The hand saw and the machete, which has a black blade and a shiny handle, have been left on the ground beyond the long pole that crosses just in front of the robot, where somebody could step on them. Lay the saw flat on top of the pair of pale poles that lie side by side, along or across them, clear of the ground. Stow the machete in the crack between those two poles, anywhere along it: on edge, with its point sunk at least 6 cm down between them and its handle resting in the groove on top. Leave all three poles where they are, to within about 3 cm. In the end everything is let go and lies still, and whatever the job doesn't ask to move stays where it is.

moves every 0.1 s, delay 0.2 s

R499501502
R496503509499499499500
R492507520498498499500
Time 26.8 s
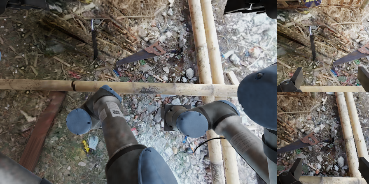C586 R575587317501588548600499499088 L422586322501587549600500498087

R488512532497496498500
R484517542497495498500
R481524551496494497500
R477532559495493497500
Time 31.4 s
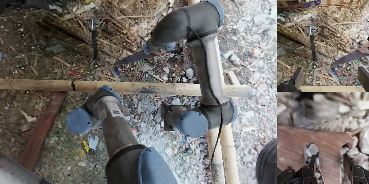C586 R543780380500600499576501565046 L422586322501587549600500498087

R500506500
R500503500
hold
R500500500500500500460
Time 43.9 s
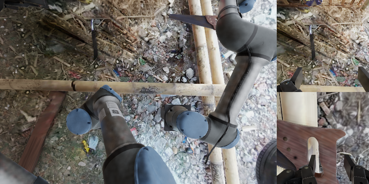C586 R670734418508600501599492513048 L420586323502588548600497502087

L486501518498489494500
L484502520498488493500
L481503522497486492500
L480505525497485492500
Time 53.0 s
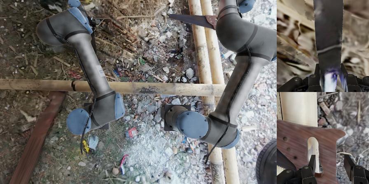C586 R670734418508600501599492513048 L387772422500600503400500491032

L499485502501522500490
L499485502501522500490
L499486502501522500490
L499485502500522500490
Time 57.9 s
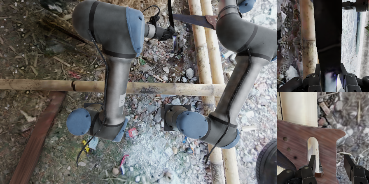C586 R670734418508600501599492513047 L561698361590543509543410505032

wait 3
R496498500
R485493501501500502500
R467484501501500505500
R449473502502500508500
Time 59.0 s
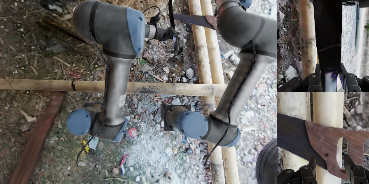C586 R650726418497600502599502512047 L561697360590543509543410504032

R400450469499502515500
R399450459499502515500
R402451451498502515500
R407454444497501514500
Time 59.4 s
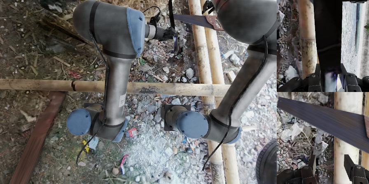C586 R616710409479598502597520510047 L561697360590543509543410504032

R415457441496501514500
R425462440496501513500
R436468444496501511500
R449474451497501509500
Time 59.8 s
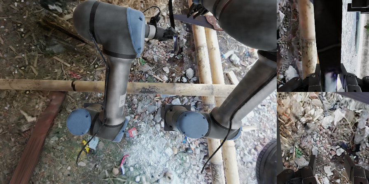C586 R583695390462593498592538507047 L561697360590543509543410504032

R462480462497501506500
R478487475499501504500
R490494489
R498498497
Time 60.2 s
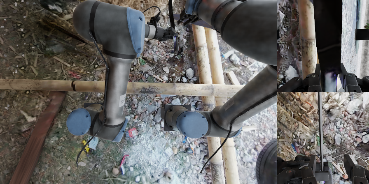C586 R565686373453588495588547504047 L561697360590543509543410504032

hold
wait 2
R493510500
R481532498500498499500
R475542497
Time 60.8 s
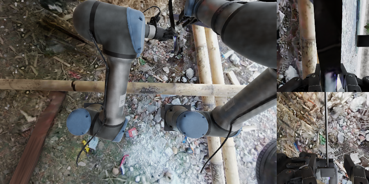C586 R564686371452588495588548504047 L561697360590543509543410504032

R483530497
R495510498
hold
hold
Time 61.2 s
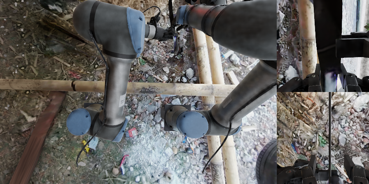C586 R557696371453588495588547506047 L561697360590543509543410504032

hold
hold
R500500500501500500460
R500500500501500500460
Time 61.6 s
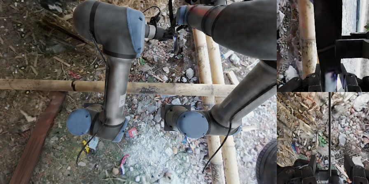C586 R557696370453588494588548506047 L561697360590543509543410504032

R500500500500500500460
R500500501500500500470
R500500501500500500486
R500501500500500500493
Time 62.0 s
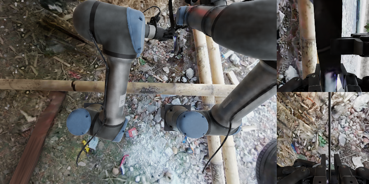C586 R557696370453588495588547506011 L561697360590543509543410504032

R500500500500500500495
R500500500500500500495
R500500500500500500495
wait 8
L500500500499500500528
L500500500499500500528
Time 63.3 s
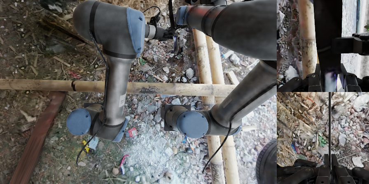C586 R557696370453588495588547506006 L561697360590543509543410504032

L500500500500500500528
L500500501500500500520
L500500501500500500507
hold
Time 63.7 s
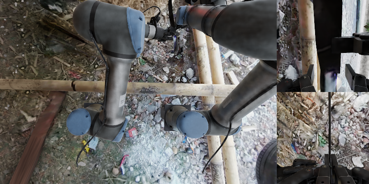C586 R557696370453588495588547506005 L561697360590543509543410504056

hold
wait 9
L488494499
L466484497
L457478495
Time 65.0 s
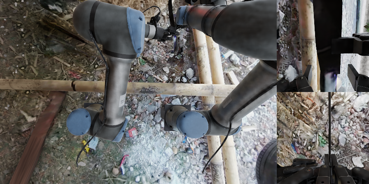C586 R557696370453588495588547506005 L561698360590543509543410505060

L472484496
L492494498
hold
hold
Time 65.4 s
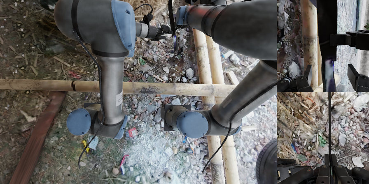C586 R557696370453588495588547506005 L550692359590543509543410505060

hold
R514507500501500498495
R550522498502500492495
R601544491504499484495
R645559476503499478495
R604542479502499484495
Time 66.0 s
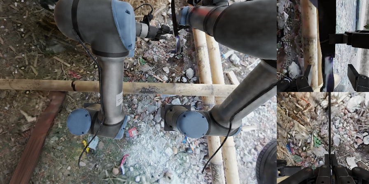C586 R567700370458591496590542507005 L550692359590543509543410505060

R613543465499499483495
R621543450497498481495
R611539453496499483495
R593531449495499486495
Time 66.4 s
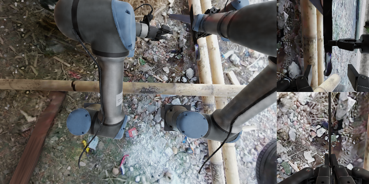C586 R609717361479598497597521509005 L550692359590543509543410505060

R578525451495498488495
R580525447494498488495
R536511473497499495495
R508503493
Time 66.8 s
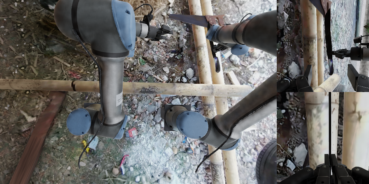C586 R646729341498600491599503510005 L550692359590543509543410505060

hold
hold
hold
R501503500499500499495
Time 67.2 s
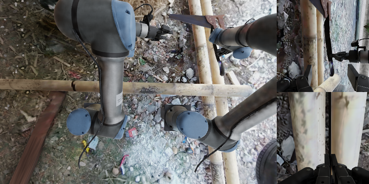C586 R651731337501599490599500511005 L550692359590543509543410505060

R501506500498500499495
R501511499496500499495
R500514499495500500495
R500517499494500499495
R500517500495500499495
R500517499495500499495
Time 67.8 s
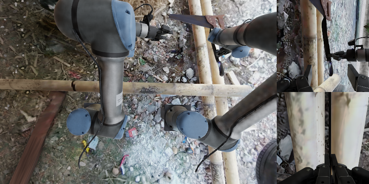C586 R651734337501599485599500511005 L550692359590543509543410505060

R500516499495500499495
R500516499494500499495
R500516499494500499495
R501517499495500500495
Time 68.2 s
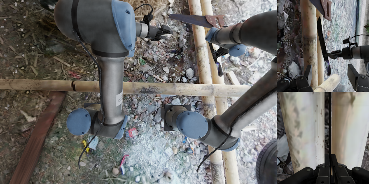C586 R652740337503598479599500511005 L550692359590543509543410505060

R500517499495500500495
R500516499495500499495
R500516499495500499495
R500514499497500499495
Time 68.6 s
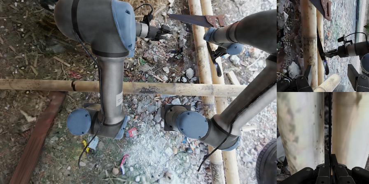C586 R652746336503596473599500511005 L550692359590543509543410505060

R499512499
R499508499
R499507500
R499504500
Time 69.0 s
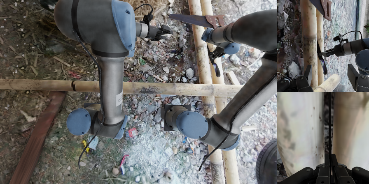C586 R652750336504595470599500510005 L550692359590543509543410505060

R499502500
R500500500499500500514
R500500500499500500508
R500500500499500500508
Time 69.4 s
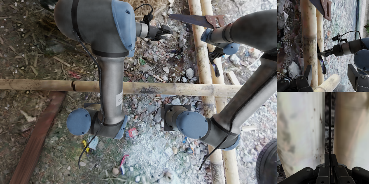C586 R651752336504595470599500510005 L550692359590543509543410505060

hold
hold
hold
R500498499
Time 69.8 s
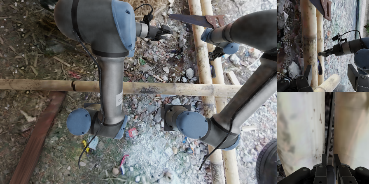C586 R651752336504595469599500510013 L550692359590543509543410505060

R500495499
R500490499
R500486501
R500484501501500500534
R501484501501500500534
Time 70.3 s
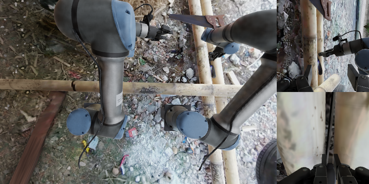C586 R651750336504595469599500510013 L550692359590543509543410505060

R501484501500500500540
R501485501500500500540
R500487501500500500540
R501489502501500500528
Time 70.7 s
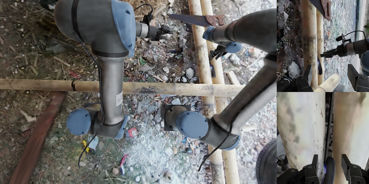C586 R651745336504595469599500511046 L550692359590543509543410505060

R500493501500500500516
R500496501
R500498500
R501498501
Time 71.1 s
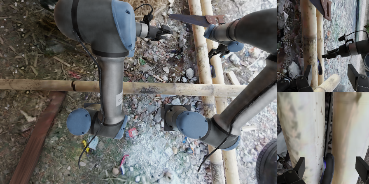C586 R651742336504595469599500511080 L550692359590543509543410505060

R501498501
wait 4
R502482495
R504443480
R504409463
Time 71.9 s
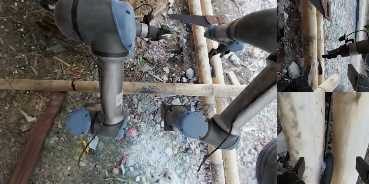C586 R651741336504595469599500511081 L550692359590543509543410505060

R502416461
R501456477
R500489492
hold
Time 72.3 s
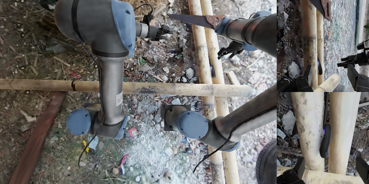C586 R652715326504595469599499511081 L550692359590543509543410505060

hold
hold
hold
hold
